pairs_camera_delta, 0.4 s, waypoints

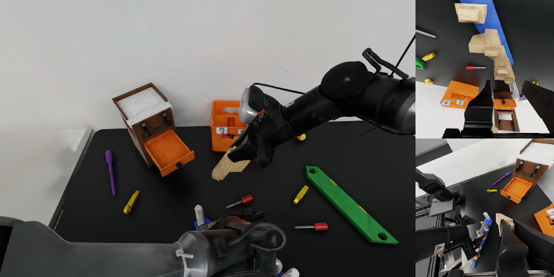R 54 30 447, -70 48 53, 20 -59 78, 13. L 38 192 485, -9 22 97, -94 30 -16, 64. Camera 628, -4 -65 -76

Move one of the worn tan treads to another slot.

R: position x=+0 y=+0 z=+0 rotation rx=-0.1 ry=+0.0 rz=+0.1 grip=-6 | L: position x=-12 y=+9 z=+12 rotation rx=+0.6 ry=-2.6 rz=+3.2 grip=+2
